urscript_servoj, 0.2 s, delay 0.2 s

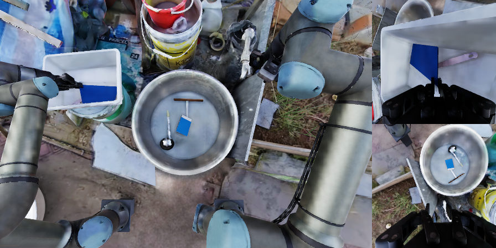R joints 75 -77 60 -77 -92 21, 600 -340 641, 7 -5 -100, 57 82 0, 46. L joints 104 -64 81 -108 -126 -3, 652 447 428, 16 -55 -82, -23 79 -57, 11. Camera 314 -74 1202, 19 0 -98, 0 -100 0
servoj([1.3161, -1.3485, 1.0420, -1.3512, -1.6144, 0.3613]) # right
rq_move(122) # right
servoj([1.8123, -1.1247, 1.4079, -1.8915, -2.1911, -0.0476]) # left
rq_move(222) # left

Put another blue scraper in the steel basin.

rq_move(123) # right
servoj([1.7767, -1.1670, 1.3185, -1.7917, -2.1906, -0.0919]) # left
rq_move(255) # left
